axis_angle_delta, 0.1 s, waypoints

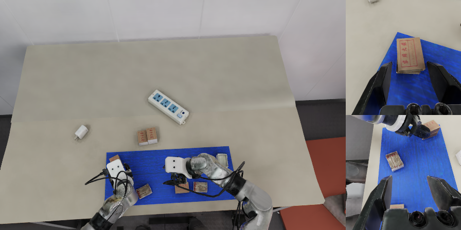R 281 36 96, -5 75 -66, 100 6 -1, 49. L 326 213 33, 70 34 -63, 43 -90 -1, 48. Camera 60 19 1020, 44 -1 -90, 0 -100 1

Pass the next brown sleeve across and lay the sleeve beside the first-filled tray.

right position: 0.1 0.4 0.6; rotation: 0.96 0.03 0.26 1.4; gripper: 5.1
left position: 0.0 0.0 -0.1; rotation: -0.75 -0.49 -0.44 0.5; gripper: 4.1
